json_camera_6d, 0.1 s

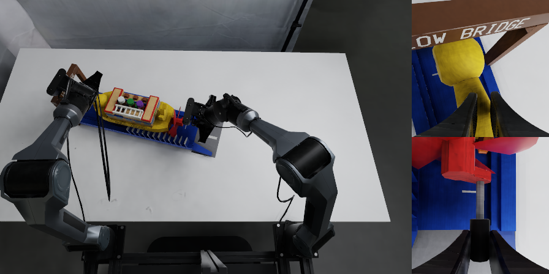R -22 -51 876, -36 12 92, 23 -95 22, 16. L -399 -146 836, -36 -19 91, 54 -84 3, 12. Camera 851, 2 -38 -92
{"right": {"position": [-0.022, -0.051, 0.876], "rotation": [-0.902, -0.295, -0.316, 0.234, -0.948, 0.218], "gripper": 0.016}, "left": {"position": [-0.399, -0.146, 0.836], "rotation": [-0.762, -0.506, -0.405, 0.540, -0.841, 0.034], "gripper": 0.012}}

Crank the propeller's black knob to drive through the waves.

{"right": {"position": [-0.033, -0.050, 0.880], "rotation": [-0.899, -0.288, -0.328, 0.228, -0.951, 0.209], "gripper": 0.000}, "left": {"position": [-0.404, -0.152, 0.833], "rotation": [-0.758, -0.505, -0.413, 0.547, -0.837, 0.020], "gripper": 0.012}}
